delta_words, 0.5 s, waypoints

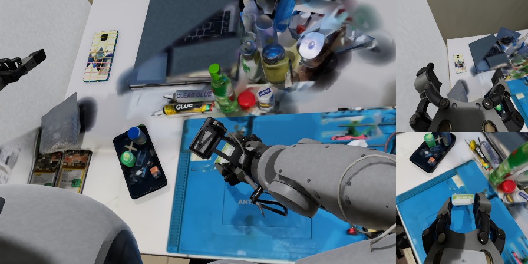R -154 754 324, -63 62 47, 56 -6 82, 51. L -533 547 517, 29 34 90, 96 -3 -29, 121. Camera 820, -25 86 44, 96 27 0

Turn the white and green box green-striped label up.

R right 5 down 16 near 1 tipaway 7 tipleft 11 close 11 L right 0
